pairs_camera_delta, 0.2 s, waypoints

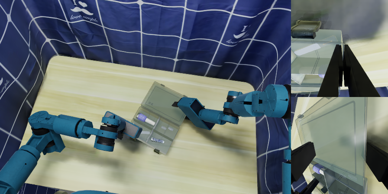R 152 58 1164, -43 -5 90, 64 68 35, 72. L -73 127 1148, 13 17 98, -88 -43 19, 2. Camera 1138, 0 -39 -92

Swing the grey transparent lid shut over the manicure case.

R: position x=-2 y=-3 z=-3 rotation rx=+1.5 ry=+0.2 rz=-2.6 | L: position x=+2 y=+2 z=-1 rotation rx=-0.3 ry=-0.1 rz=+0.1 grip=-2
